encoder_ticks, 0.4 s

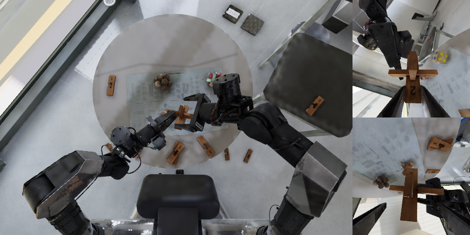R joints 39 104 -112 37 19 148, 404 -10 613, 13 77 -62, -93 31 18, 90. L joints -38 103 -40 -76 -14 89, 399 23 576, 63 -77 -9, -34 -17 -93, 25. Camera 302 0 1161, 15 2 -99, 0 -100 -2
2488,3236,778,2469,2261,3732,90,1610,3220,1590,1180,1890,3057,25

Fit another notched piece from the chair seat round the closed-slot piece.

2539,3161,945,2319,2161,3695,94,1610,3220,1591,1180,1890,3057,0
